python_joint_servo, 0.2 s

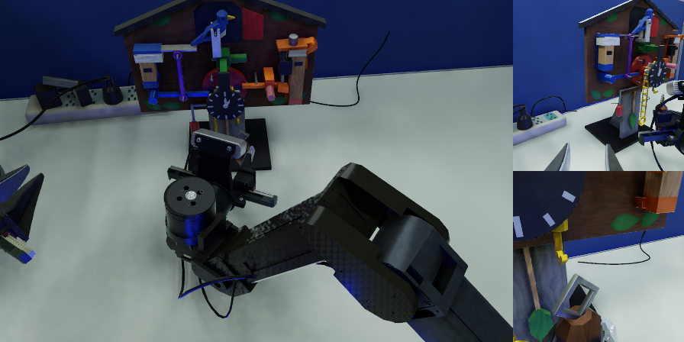R joints 50 146 92 59 76 -4, 478 1 96, 90 -43 -1, -43 -90 0, 24. L joints 17 97 21 92 54 -11, 366 269 188, 79 -60 14, -61 -79 0, 22. Camera -43 22 618, 68 -6 -73, -9 -100 0
right.servo_j([0.865, 2.556, 1.608, 1.037, 1.326, -0.061])
right.gripper.move(0.024)
left.servo_j([0.300, 1.687, 0.369, 1.611, 0.938, -0.198])
left.gripper.move(0.022)

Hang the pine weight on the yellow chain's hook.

right.servo_j([0.862, 2.535, 1.613, 0.972, 1.322, -0.032])
right.gripper.move(0.000)
left.gripper.move(0.021)
